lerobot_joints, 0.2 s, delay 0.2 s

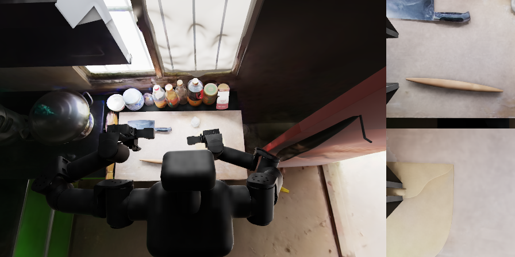R joints -26 -30 72 -108 51 63 82, 313 -103 31, 0 0 -100, 99 11 0, 10. L joints -17 74 -35 -151 -21 67 -89, 279 266 258, 0 -10 -100, -100 -1 0, 56. Camera 39 -22 1264, 29 1 -96, -2 -100 -1
{"right_j1.pos": -25.5, "right_j2.pos": -30.5, "right_j3.pos": 72.3, "right_j4.pos": -107.6, "right_j5.pos": 50.6, "right_j6.pos": 63.3, "right_j7.pos": 81.8, "right_grip.pos": 9, "left_j1.pos": -17.4, "left_j2.pos": 74.0, "left_j3.pos": -35.2, "left_j4.pos": -151.3, "left_j5.pos": -21.4, "left_j6.pos": 67.1, "left_j7.pos": -89.0, "left_grip.pos": 52}

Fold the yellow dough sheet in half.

{"right_j1.pos": -27.5, "right_j2.pos": -30.9, "right_j3.pos": 76.0, "right_j4.pos": -111.0, "right_j5.pos": 57.2, "right_j6.pos": 68.5, "right_j7.pos": 85.8, "right_grip.pos": 7, "left_j1.pos": -17.4, "left_j2.pos": 74.0, "left_j3.pos": -35.2, "left_j4.pos": -151.3, "left_j5.pos": -21.4, "left_j6.pos": 67.1, "left_j7.pos": -89.0, "left_grip.pos": 51}
